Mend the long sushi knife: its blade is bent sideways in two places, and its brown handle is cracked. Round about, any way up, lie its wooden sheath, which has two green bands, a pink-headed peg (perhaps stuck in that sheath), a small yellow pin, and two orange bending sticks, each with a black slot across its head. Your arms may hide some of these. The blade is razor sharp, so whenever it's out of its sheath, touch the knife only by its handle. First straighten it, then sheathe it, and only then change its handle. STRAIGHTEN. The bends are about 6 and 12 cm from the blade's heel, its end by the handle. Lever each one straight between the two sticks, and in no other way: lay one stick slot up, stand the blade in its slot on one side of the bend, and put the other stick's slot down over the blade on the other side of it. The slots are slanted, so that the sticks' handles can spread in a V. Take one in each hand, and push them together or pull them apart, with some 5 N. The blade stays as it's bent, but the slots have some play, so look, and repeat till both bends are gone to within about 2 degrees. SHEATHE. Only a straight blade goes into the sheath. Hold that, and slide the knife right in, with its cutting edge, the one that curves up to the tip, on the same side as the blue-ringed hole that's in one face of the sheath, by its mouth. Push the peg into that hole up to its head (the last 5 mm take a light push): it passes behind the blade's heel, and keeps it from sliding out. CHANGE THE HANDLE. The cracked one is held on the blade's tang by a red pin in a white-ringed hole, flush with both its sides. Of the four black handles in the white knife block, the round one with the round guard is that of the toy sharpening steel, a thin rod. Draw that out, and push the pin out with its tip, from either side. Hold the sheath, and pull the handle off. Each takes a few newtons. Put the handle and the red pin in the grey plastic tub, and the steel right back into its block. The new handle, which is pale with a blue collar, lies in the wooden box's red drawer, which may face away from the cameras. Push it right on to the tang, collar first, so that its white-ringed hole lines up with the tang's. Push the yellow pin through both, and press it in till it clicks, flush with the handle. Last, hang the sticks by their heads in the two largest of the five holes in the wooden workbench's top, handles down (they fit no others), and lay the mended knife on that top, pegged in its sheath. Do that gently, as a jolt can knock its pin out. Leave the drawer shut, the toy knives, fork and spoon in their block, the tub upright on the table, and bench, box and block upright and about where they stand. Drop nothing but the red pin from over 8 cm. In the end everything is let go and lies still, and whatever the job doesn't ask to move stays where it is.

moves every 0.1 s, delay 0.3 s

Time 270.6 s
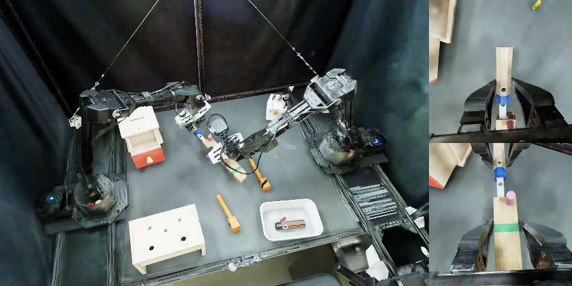C552 R499713407457571556576496564042 L475710431487598513572500569025

L511501485
L512501483499501501490
L508501488
L507501490
L507500491
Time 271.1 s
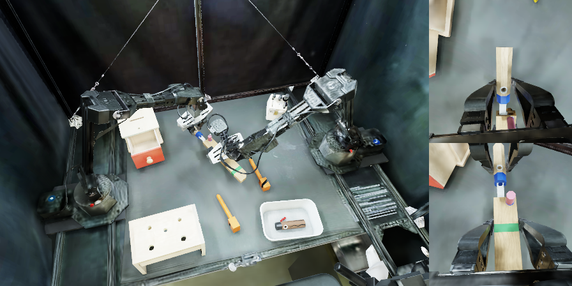C552 R499713407457571556577496564042 L478711428487598513572500570025

L507500491
L508501490
L509501489
R499499502 L510500488
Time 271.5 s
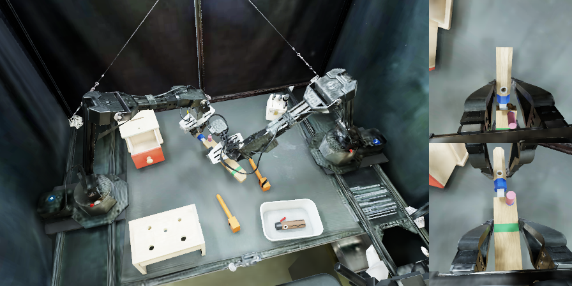C552 R499713407457571556576496564042 L479711426486598513571501570025

R499499502 L511500487
R499499502 L513499486
R499499502 L511500487
L511500488
